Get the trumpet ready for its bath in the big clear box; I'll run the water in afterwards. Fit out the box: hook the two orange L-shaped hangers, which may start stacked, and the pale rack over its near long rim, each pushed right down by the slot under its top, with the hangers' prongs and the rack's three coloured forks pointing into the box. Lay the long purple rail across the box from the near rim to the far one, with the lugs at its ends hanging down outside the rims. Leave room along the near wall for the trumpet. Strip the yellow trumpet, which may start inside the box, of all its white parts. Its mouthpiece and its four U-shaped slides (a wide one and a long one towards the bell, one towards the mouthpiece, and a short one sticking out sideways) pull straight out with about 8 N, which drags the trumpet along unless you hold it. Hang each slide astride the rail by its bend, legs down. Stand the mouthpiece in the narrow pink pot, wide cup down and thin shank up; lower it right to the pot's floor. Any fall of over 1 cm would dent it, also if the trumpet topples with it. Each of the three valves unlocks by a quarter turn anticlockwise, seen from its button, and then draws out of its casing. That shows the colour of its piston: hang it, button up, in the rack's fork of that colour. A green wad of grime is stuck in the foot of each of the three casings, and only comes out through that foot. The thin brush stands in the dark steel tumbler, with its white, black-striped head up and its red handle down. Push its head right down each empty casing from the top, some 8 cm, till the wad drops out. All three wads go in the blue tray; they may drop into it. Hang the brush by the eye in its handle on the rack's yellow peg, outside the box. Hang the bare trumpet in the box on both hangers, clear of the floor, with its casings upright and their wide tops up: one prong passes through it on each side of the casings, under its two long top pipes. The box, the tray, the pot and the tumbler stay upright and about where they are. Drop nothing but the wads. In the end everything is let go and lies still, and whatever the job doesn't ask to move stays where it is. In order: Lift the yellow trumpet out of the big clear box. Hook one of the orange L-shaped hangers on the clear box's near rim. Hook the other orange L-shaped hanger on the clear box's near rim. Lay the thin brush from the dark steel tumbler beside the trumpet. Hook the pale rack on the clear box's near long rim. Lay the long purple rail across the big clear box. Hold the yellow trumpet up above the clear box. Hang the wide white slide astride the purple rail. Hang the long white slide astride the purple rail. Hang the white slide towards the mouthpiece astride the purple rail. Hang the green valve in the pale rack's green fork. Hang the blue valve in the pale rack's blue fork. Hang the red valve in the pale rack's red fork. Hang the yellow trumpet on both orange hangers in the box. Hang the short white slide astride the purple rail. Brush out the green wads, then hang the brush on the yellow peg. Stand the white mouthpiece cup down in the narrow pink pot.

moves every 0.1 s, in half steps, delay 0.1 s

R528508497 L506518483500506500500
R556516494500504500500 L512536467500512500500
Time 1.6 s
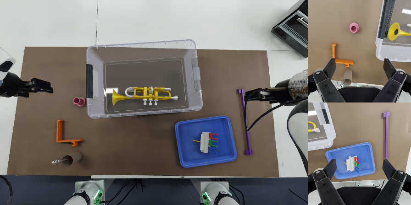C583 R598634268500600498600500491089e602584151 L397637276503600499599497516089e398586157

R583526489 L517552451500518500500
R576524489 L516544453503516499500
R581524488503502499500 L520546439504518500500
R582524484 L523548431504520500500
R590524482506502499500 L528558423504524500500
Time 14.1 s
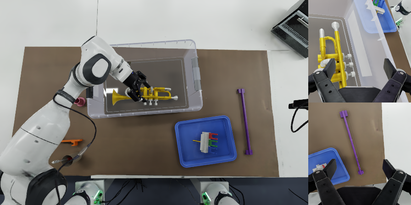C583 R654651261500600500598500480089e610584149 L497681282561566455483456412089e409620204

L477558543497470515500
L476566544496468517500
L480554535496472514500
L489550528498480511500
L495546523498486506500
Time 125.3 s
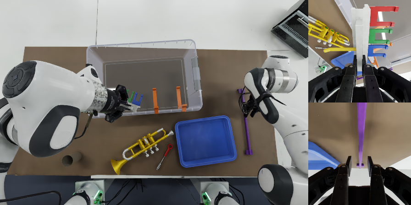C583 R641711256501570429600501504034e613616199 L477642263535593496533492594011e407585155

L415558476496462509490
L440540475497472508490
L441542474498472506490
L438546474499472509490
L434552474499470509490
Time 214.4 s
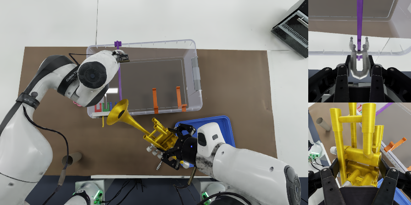C583 R511637233442580514549521584076e597584114 L458664327494583555400500491035e407600186

R498496503
R498496503
R498496503
R498496503
R498496503
R498498503
hold
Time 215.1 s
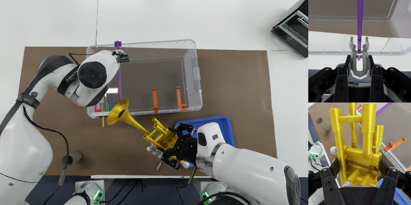C583 R511637234442580514550521584076e597584114 L458664327494583555400500491035e407600186

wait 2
R500482500491512503490
R504464500480524506490
R506450502469534508490
R510444499463538509490
R513446499460540507490
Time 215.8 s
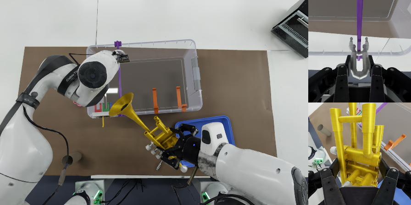C583 R511631234441579514560532574076e597584114 L458664327494583555400499490035e407600186

R513450499460540507490
R516456498458540506490
R514462500458542506490
R513466501458542506490
R512470503458540506490
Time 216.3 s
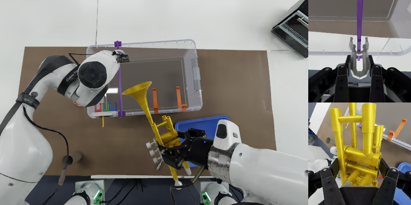C583 R513624234440579511573548549076e596584114 L458664327494583555400499490035e407600186

R512474503458540506490
R511478505458540506490
R510482507458540506490
R509484508455540507490
R509488508455540507490
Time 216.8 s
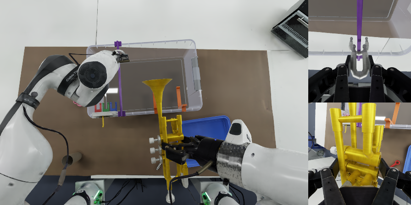C583 R516619233440580509580558515076e595584115 L458664327494583555400499490035e407600186

R508490510455540507490
R504494512457540508490
R504498512456540510490
R501502513454538508490
R500504512453538510490
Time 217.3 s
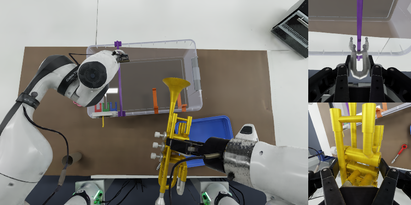C583 R519618233441580507578559479076e594584115 L458664327494583555400499490035e407600186

R497506512453538510490
R497508512455538511490
R497512512455538511490
R498514511455540511490
R499520509455540511490
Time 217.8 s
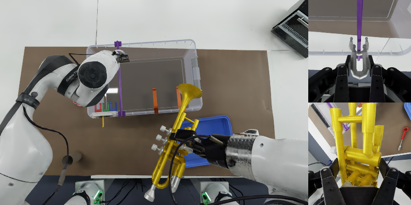C583 R522621233441581504567551446076e593584117 L458664327494583555400499490035e407600186

R497526508455540511490
R498534506453540510490
R500540504453540510490
R501544503453538510490
R501546503453538510490
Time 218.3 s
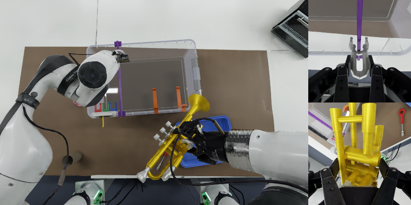C583 R524626234440580501548536420076e592583118 L458664327494583555400499490035e407600186

R502550501453540510490
R502554501453540510490
R502558501454540508490
R501560503454540508490
R500564504454540508490
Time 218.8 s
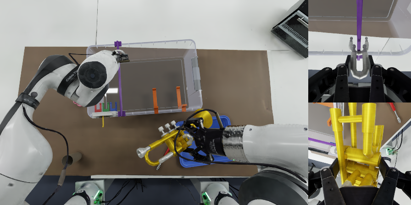C583 R526635233439579496524514404076e592583119 L458663327494583555400499490035e407600186

R498568506454542508490
R498574506455542507490
R498576506455542507490
R500576504458540506490
R498570503461536506490
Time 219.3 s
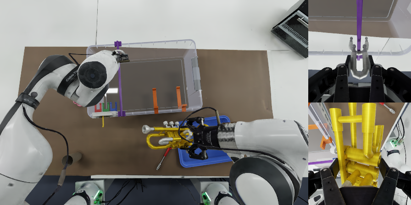C583 R529648233438578492498489401076e591583121 L458663327494583555400499490035e407600186

R496560502467530507490
R492550502471524508490
R489540502476520508490
R489532502478516508490
R489526502483514508490
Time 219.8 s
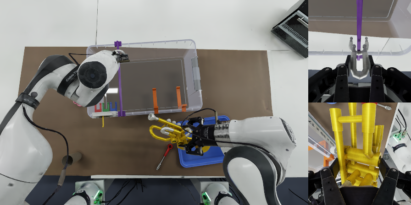C583 R530658233438578490482474405076e591583124 L458663327494583555400499490035e407600186

R489524502483512508490
R487522501485510509490
R487524501485510509490
R487522501486510507490
R487518501487508509490
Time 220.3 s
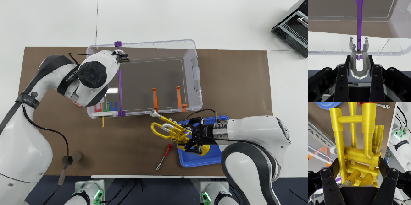C583 R531662233437577490476468408076e591583125 L458663327494583555400499490035e407600186

R486510500490506508490
R484506499492504509490
R484504499492502509490
R484504499493502507490
R488504500494502506490
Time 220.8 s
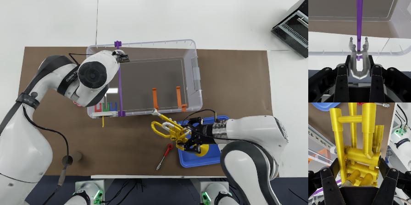C583 R530664233436576489474465410076e591583126 L458664327494583555400499490035e407600186

R493504500495500504490
R494500501
R497498501
R499496502
R499494502
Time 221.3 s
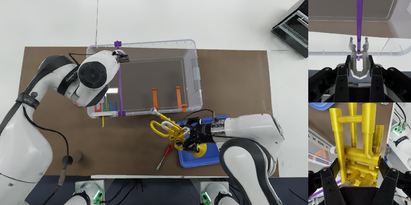C583 R529665233435575488474463411076e592582128 L458664327494583555400499490035e407600186

R499494502
R500494500 L499506502500502500490
R500496500 L498512503497504501490
L498512503
L500512504
L500514504
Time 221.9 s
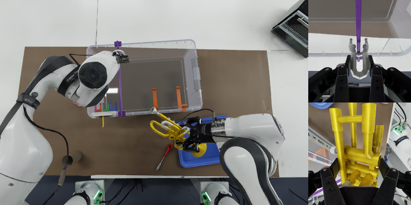C583 R529664234434575488474463411076e592582128 L458664327494583555400498492035e407600185

L501520506
L500522507
L500526507
L501524510
L501526513
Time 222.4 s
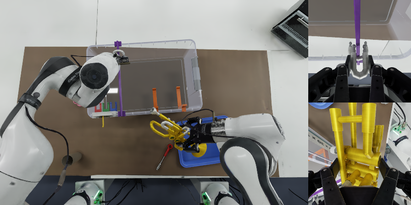C583 R529664233434574488474463411076e592582128 L457667325493584553400497492035e407600186

L502526516
L502528516
L503528518503500495490
L503528518503498495490
L504528519504498493490
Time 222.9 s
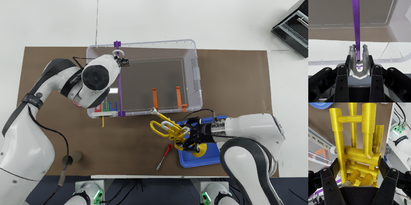C583 R529664233434574488474463411076e592582128 L457670325493585553400496493035e407600186

L506530520504498493490
L506530520504498493490
L507532519504496493490
L509532520503496492490
L507534519503496492490
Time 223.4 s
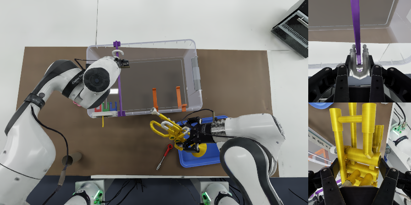C583 R529664233434574488474463411076e592582128 L457673325493584553400496494035e407600186

L506534520503496492490
L508534522504496493490
L508532522504496493490
L509532520504496493490
L510530521504496493490
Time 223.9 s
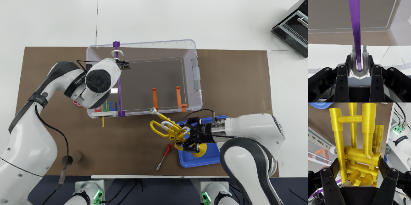C583 R529664233434574488474463411076e592582128 L456677325493584553400496493035e407601187

L510530521504496493490
L511530519503496492490
L511532519503498492490
L511532519504498493490
L513526520504498493490
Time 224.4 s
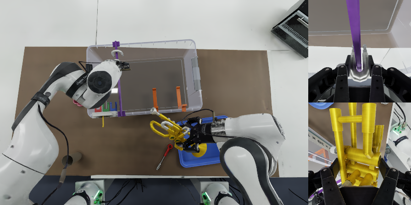C583 R529664233435575488474463411076e592582128 L456680324493585553400496493035e407602187

L513520520504496493490
L511514519504496493490
L511512519504496493490
L511512519504496493490
L511512519504496493490
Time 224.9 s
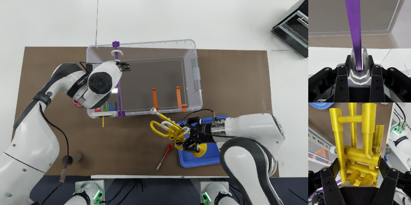C583 R529664233435575488474463411076e592582128 L456682325494584553400497493035e407602188

L511512516502498494490
L510512514
L511512512
L511512512
L510512511
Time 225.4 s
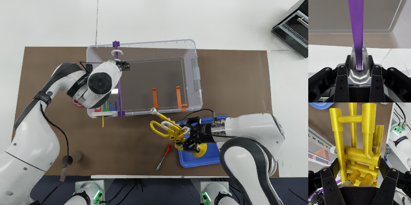C583 R529664233435575488474463411076e592582128 L456682326494584555400498492035e407602188

L510512511
L508512510
L509512508
L509512508499500497514
L509512508499500497513
L508512510498500499513
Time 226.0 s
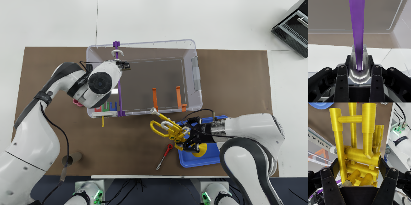C583 R529664233435575488474463411076e592582128 L456682326494584555400499492037e407603189

L508510510498500499508
L505500508
L501490506
L497486501
L495488497
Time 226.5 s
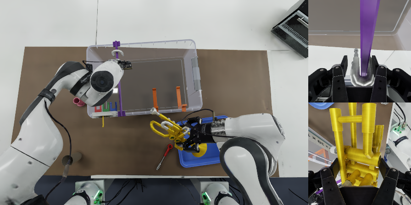C583 R529664233435575488474463411076e592582128 L458685328496584554400500492048e407605191

L494492494
L495496492
L495498490
L496474476
L497452460
L507426441497498498500
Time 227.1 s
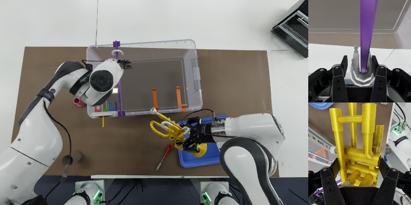C583 R529664233435575488474463411076e592582128 L458683328495584555400500492048e407604190

L515410422493496496500
L528402401489492488500
L534398391484488485500
L536402385480488480500
L539408385479486477500
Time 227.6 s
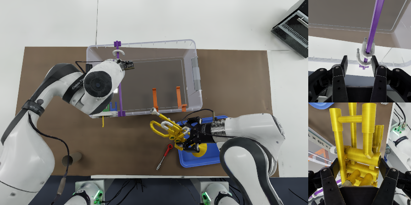C583 R529664233435575488474463411076e592582128 L465665317498586551401506486048e408597180

L541416384477486473500
L543422385477486473500
L547428383475486469500
L553432382474486467500
L550444392476486468500
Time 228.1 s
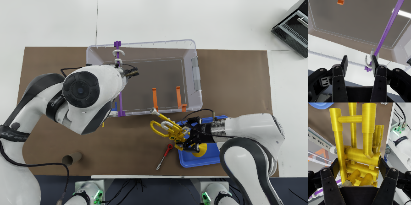C583 R529664233435575488474463411076e592582128 L476647297509592539405520475048e409590168

L547456402478486471500
L541468410479488474500
L542476413479488474500
L542482413478490471500
L542484413480490473500
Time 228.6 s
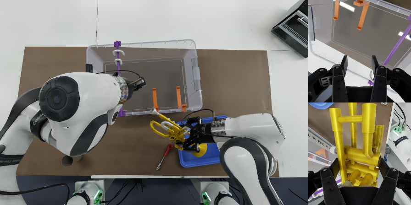C583 R529664233435575488474463411076e592582128 L487637280525593527412533466048e409587160

L542486413480490473505
L543490411479492474505
L543492411479492474500
L544496409479492474500
L545498412479492474500
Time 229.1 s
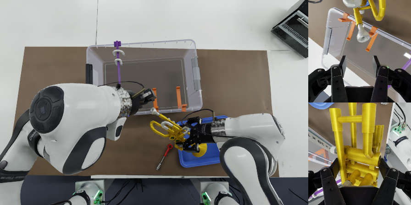C583 R529664233435575488474463411076e592582128 L498633265541590515420543459053e410585153

L543502416480494475500
L527504436486494481500
L521506445488496485500
L520506451490496486500
L520506454491498487500
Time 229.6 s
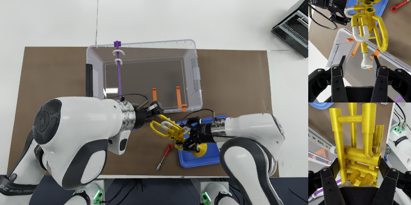C583 R529664233435575488474463411076e592582128 L506633253552585506427548452053e410584147

L517506459493498488500
L513504465495498490500
L508504472497498491500
L506504475497498491500
L505504477497498491500
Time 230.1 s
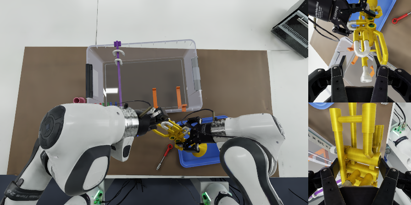C583 R529664233435575488474463411076e592582128 L510633248556583502429549449053e411584144

L505504477498500492500
L504504479498500492500
L501502484500500493500
L498502489
L494502491
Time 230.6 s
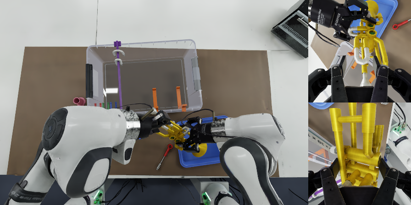C583 R529664233435575488474463411076e592582128 L512633245559581499431550448053e411584143

L493502493
L493502493
L492502497
L494502498
L496502502
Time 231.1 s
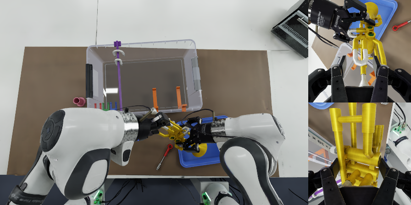C583 R529664233435575488474463411076e592582128 L512633244560580499432551448053e411584141

L500502504
L501500506
L502500504
L502500504
hold
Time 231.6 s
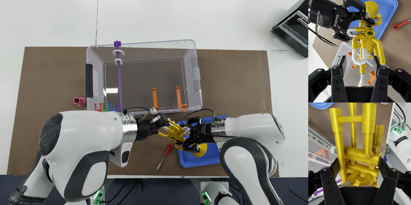C583 R529664233435575488474463411076e592582128 L511633244560580501432552448053e411584140

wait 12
L512508503
L519516503500500500500
L525522502
L521522501
L516520501
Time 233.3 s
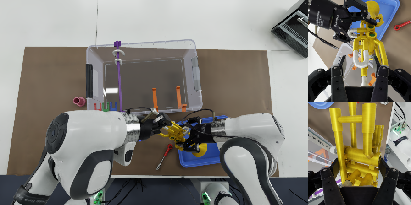C583 R529664233435575488474463411076e592582128 L514635244561579500432552448053e411584141

L512520500
L512520500
L510522499
L510524499
L508520498
